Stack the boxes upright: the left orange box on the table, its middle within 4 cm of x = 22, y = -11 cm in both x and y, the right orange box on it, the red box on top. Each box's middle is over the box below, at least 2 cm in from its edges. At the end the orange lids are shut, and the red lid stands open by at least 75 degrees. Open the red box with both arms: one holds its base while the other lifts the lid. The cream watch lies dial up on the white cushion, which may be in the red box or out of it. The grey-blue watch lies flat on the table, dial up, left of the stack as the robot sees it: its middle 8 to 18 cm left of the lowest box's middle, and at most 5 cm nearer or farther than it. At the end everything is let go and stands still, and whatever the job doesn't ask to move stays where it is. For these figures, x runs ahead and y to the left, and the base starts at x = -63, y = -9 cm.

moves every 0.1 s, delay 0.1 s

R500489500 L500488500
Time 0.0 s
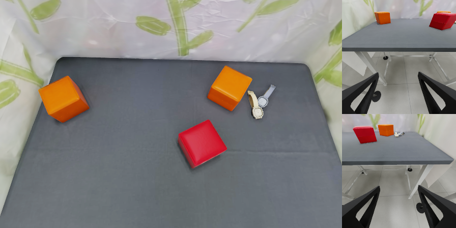C568 R575640189502537593600499498090e567627030 L449639191500537593600501499090e454628032 E500536

R499478501 L501474499
R499460502 L503456501
R498451503500500500500 L504445503
R495446508495500500500 L512450506502497500500
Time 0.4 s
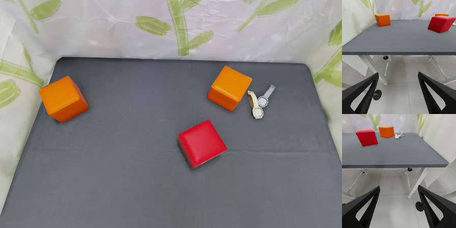C568 R575631188502539592600499499090e568628032 L450630190500539592600501499090e455629033 E500536

R493444512492500500500 L520459509503495500500
R492451514489500499500e609503564 L529472510502496499500e519507518
R493466513495500500500e616495547 L517486506e505504511
R491475510487498498500e660477568 L514487506501497500500
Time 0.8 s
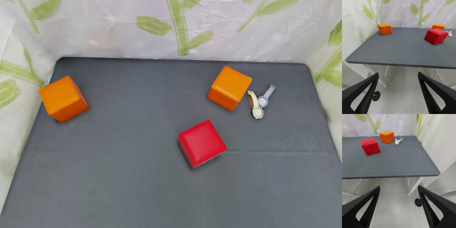C568 R573613192502546589600501497090e572632045 L457616194495537593600500505090e461631040 E500536

R493480507486498497500e650472568 L509490504501497501500
R489467511481497497500e654463598 L520488506501497500500e510503511
R489461513481494498500e641450598 L523487508501495500500e510492510
R492467509481495496500e616444583 L517490506
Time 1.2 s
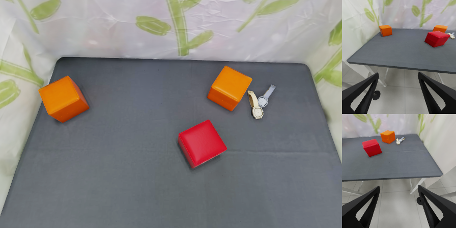C568 R571609194500550587600505498090e593630052 L462613196489537592599502511090e463631043 E500536

R495474505481497494500e592441567 L506492502
R498483502482499492500e568444551 L497493498
R500490502484499493500e546449536 L499492498e485465490
R501487506489497496500e532453528 L508490501500498500500e490467496
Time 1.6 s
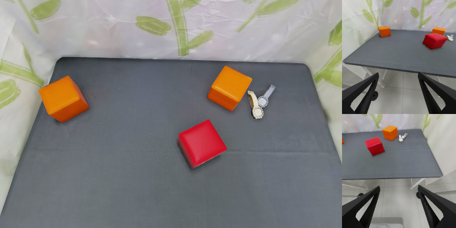C568 R568602195498562579600504499090e611618066 L466612198488537592599500513090e465624044 E500536

R501482508493500497500 L508489501
R500479507497500499500 L513487502
R497485504497501500500 L507488501
R497489503496502498500 L503490500
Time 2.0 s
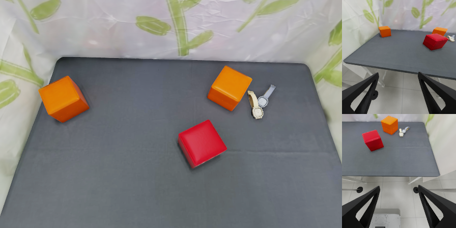C568 R568599197498569572600501502090e619605072 L468612199486537592599500514090e462614043 E500536

R496487504496500500500 L506490500501498500500e492467499
R496487503495501500500 L505491499e489467498
R498483505496501499500 L509490501
R498486504497501499500 L503489501
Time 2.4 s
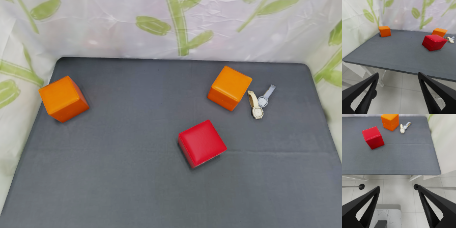C568 R567597197498573568600501501090e617596072 L471611199485537592599499516090e462604042 E500536

R496487503497501499500 L505488501500499501500
R497487503497501500500 L506488501
R496487503 L508487502501498500500e497479504
R497487504498500500500e498478505 L509487503e495479505
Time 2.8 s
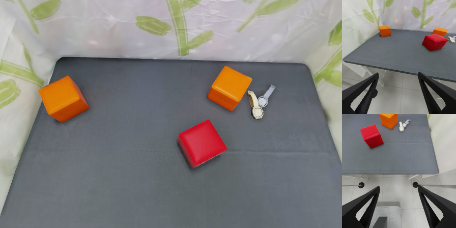C568 R567595198500576565600500500090e616587072 L472611199483538591598500518090e461595043 E500536

R497490504497500500500 L508489504
R497490504497500499500 L506491502501499501500
R498489503e499486504 L504490501e496487503
R498493503 L502491501e495494502
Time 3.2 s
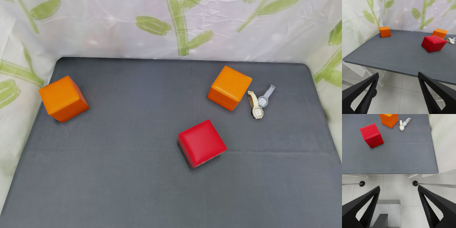C568 R566593199499578563600501500090e616582074 L475609200481537591598500520090e461590044 E500536

R498496501 L502493501
R498497501 L500495500
R498498501 L499495499
R498497501 L499496499
R499497501 L500496499
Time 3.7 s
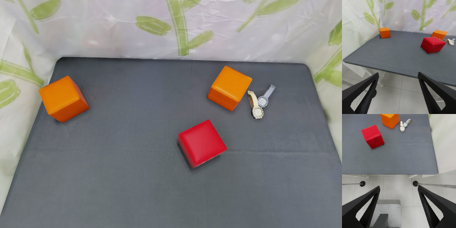C568 R566592199499578563600501501090e616581074 L476608201481536591598500520090e461589045 E500536

R500497501 L500497500
R500498501 L500498500
R500498500
R500498500 L500498500
R500498500 L500498500
R500498500 L500498500
L500498500
R500498500 L500498500
hold
L500498500
R500498500 L500498500
R500498500
R500498500 L500498500
R500498500
R500498500
R500498500 L500498500
R500498500
R500498500
R500498500
R500498500500500500500 B505501501
B510501501
B514502501
B518503501
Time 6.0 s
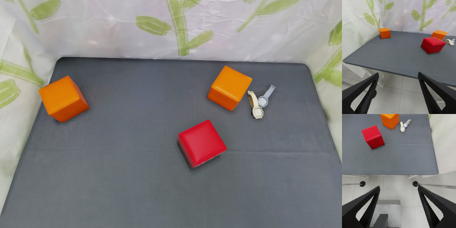C568 R566592200499578563600501501090e616581075 L476608202481536591598500520090e461589046 E500536

B519503501
B519504501
B519504501
B519504501
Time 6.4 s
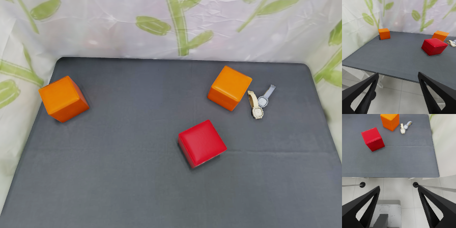C568 R565592205499578563600501501090e615581080 L475608206481536591598500520090e460589051 E500536

B519504501
B519503501
B519503502
B519503502
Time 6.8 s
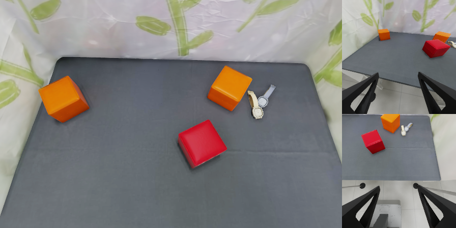C568 R564592210499578563600501501090e614581085 L474608211481536591598500520090e459589056 E500536

B520504502
B520504501
B520504501
B520504501
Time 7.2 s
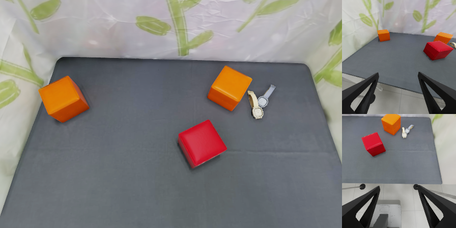C568 R563592215499578563600501502090e614581091 L473608216481536591598500521090e459589060 E500536

B519504501
B519504501
B519504501
B519504502
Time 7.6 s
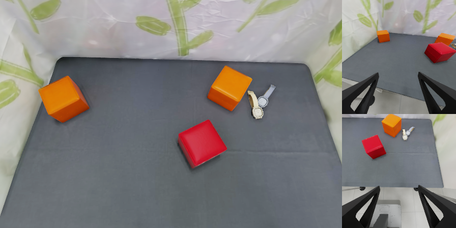C568 R562592220498578563600501502090e613581096 L472608221481536591598500521090e458589065 E500536

B519504502
B519504501
L500498500 B519503501
B519503501
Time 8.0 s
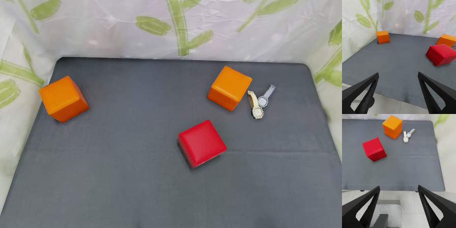C568 R561592225498578563600501502090e612581101 L471608226480536591598500521090e457589070 E500536

B520503501
B520504502
L500498500 B520504501
B519504501
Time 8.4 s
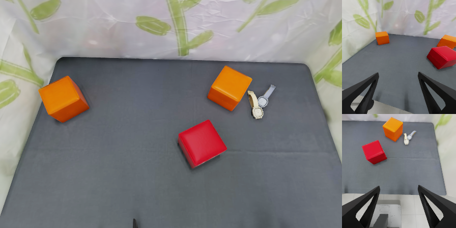C568 R560592231498578563600501502090e612581106 L470608231480536591598500521090e457589075 E500536

B519504502
B519504502
B519504501
B519504501
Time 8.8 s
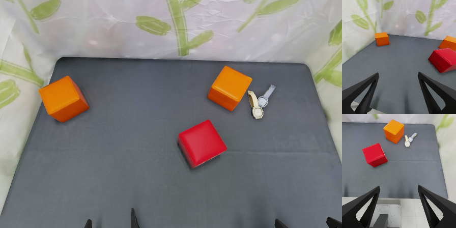C568 R559592236498578563600501503090e611581112 L469608236480536591598500522090e456589080 E500536

B519504501
L500498500 B519504501
B520503501
B520503501
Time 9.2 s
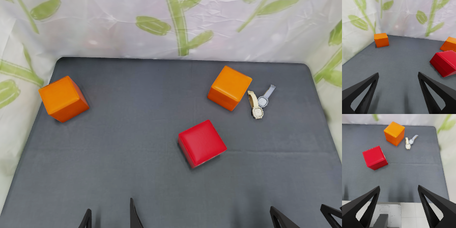C568 R557592241498578563600501503090e610581117 L468608241480536591598500522090e455589085 E500536

B520503502
B520504502
B519504501
L500498500 B519504501
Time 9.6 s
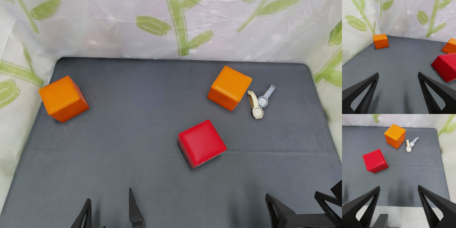C568 R556592246498578563600501503090e609581122 L466608246479536591598500522090e455589090 E500536

B519504501
B519504501
B519504502
B519504502
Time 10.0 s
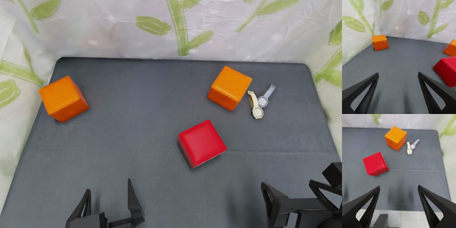C568 R555592251498578563600501503090e608581127 L465608250479536591597500522090e454589095 E500536

B519504502
B520504501
B520503501
B520503501
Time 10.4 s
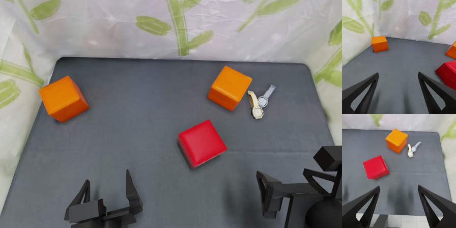C568 R554592256497578563600501504090e607581133 L464608255479536591597500523090e453589099 E500536

B519503501
B519504501
B519504501
B519504502
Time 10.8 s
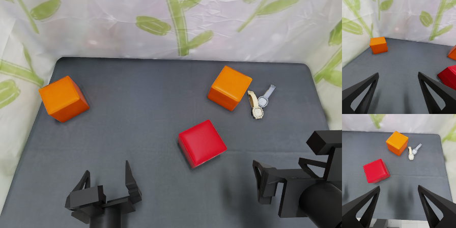C568 R553592261497578563600501504090e607581138 L463608260479536591597500523090e452589104 E500536

B519504502
B519504501
B520504501
B520504501
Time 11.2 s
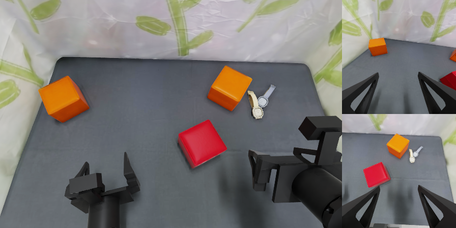C568 R552592266497578563600501504090e606581143 L462608265478536591597500523090e452589109 E500536

B520504501
B519504501
B519503501
B519503502
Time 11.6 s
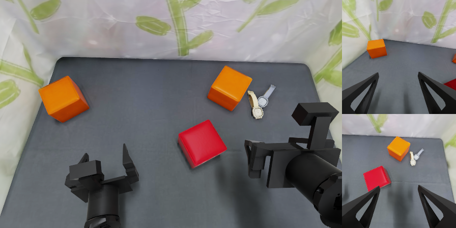C568 R551592272497578563600501504090e605581148 L461608270478536591597500523090e451589114 E500536

B514503501
L500498501 B510502501
B505502501
hold
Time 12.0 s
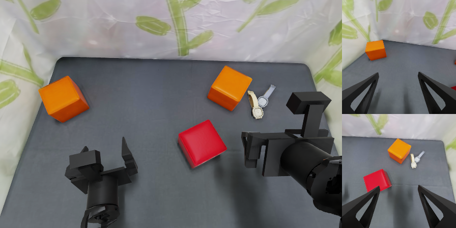C568 R550592276497578563600501504090e604581152 L460608274478536591597500523090e450589118 E500536

hold
hold
R496504496502501501493 L507501505499506499500
R493509493504503502493 L515504511498512498500
R489515487505503503486e512491484 L519505516498516499494
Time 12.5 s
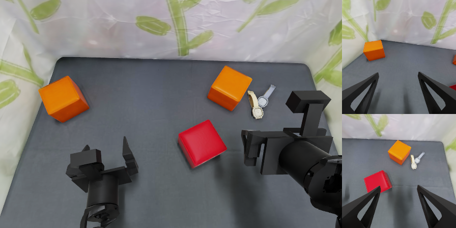C568 R549592276497576565600501503084e604581152 L461608275483537591598499519090e448590119 E500536

R487519484505503504490e510491480 L520504518499517499494
R490518485506503503485 L521505518499518499494
R492518486506505502490 L520506519499518499500
R488519485506504503484 L520506519499518499494
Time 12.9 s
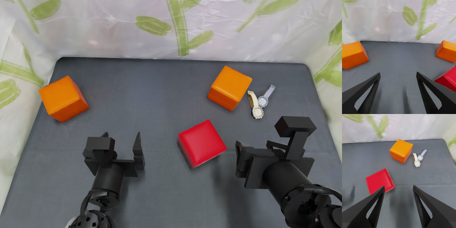C568 R545598271498570572600506498064e607579144 L471611281508539592600496494081e438591126 E500536

R485520484506503504490e476505466 L520505519498518499500
R488519484506504504485e470507463 L520505519498518500495
R486521483505506506490 L519504520499518500500
R485522483505505505484 L519504521499517499494
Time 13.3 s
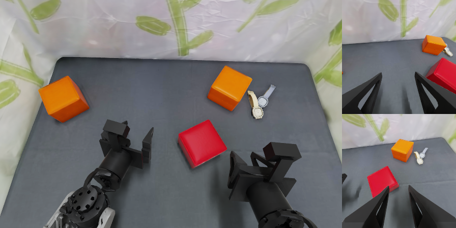C568 R540605266499562579599511493042e600581133 L480615288533541585594493467074e428592138 E500536

R487520484506504504490e476500471 L518505521499517499500
R489518486506504503485e472501470 L520504521499517499495
R488519484505505504490 L518503520499517499500
R489514488502502503495 L509500515500510499500
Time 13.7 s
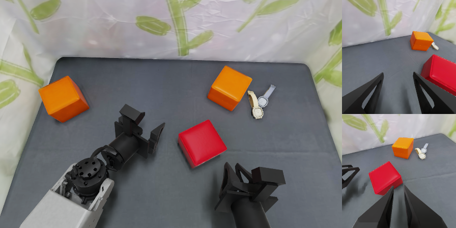C568 R536612261500554584598517488021e592582123 L490619294554542573582489444066e422591152 E500536

R493510491502502502492 L507499514501508500500
R496508494504503502491e482499485 L511503510499509499500
R494507494504502502500e479499484 L513503509499510499500
R492509491502502503500 L507498512500507500500
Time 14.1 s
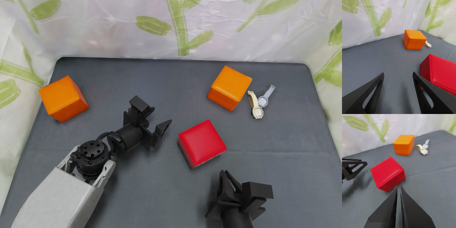C568 R533617258501550587597521487007e588582118 L495621298565542563573487433066e419590162 E500536

R495508493501502502494 L505497510500505500493
R497505496501501501494 L505499508500505500493
R498503497 L506500505500505499500
R497502497502501500500 L506500505500505499500
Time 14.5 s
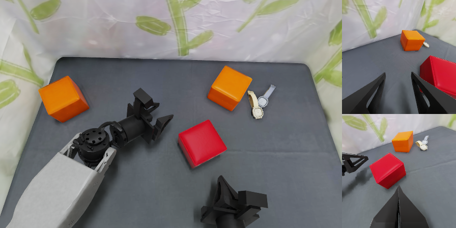C568 R532620255502548587596524485000e584582113 L497621301570542558568487428058e419589169 E500536

R496502497502501501500e489498493 L505499506500504500500
R495504496e488498492 L505499506500504500500
R496502496 L503497504
L500497503
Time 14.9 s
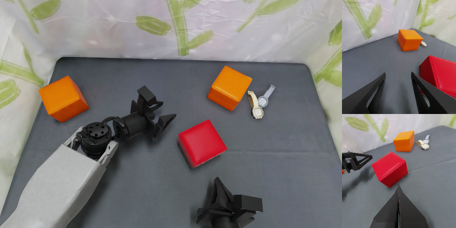C568 R529622254502547588596525485000e581582112 L499622303574542554563486424058e419588173 E500536

R501498501 L500497501
R502498501 L500498500
R501498501 L501498500
R501498501 L501497500
L500498500
